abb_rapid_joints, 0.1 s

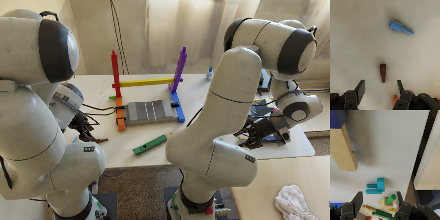R joints -25 25 -36 -132 37 106 5, 244 -464 59, 5 67 -74, -100 7 -1, 60. L joints 12 -8 -10 -167 -59 151 -47, 319 183 70, 9 -37 -93, 97 24 0, 58. Camera -317 -1 922, 66 -13 -74, -12 -99 7
T_ROB_R: MoveAbsJ [-25.3,24.9,-36.2,-131.8,36.5,106.3,5.1], vmax, fine, tool0;
T_ROB_R: g_MoveTo 59.7;
T_ROB_L: MoveAbsJ [11.8,-8.1,-9.9,-167.5,-58.7,151.5,-47.1], vmax, fine, tool0;
T_ROB_L: g_MoveTo 57.6;

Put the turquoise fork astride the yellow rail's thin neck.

T_ROB_R: MoveAbsJ [-25.1,25.4,-35.7,-132.6,37.5,107.6,4.5], vmax, fine, tool0;
T_ROB_R: g_MoveTo 59.2;
T_ROB_L: g_MoveTo 58.0;
